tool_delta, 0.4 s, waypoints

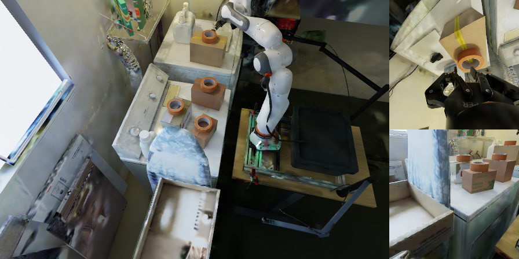R 167 893 1404, -37 85 37, -71 -1 -70, 46. Camera 1257, -1 85 52, 100 1 0

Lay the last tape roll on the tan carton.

R497499497500500500501
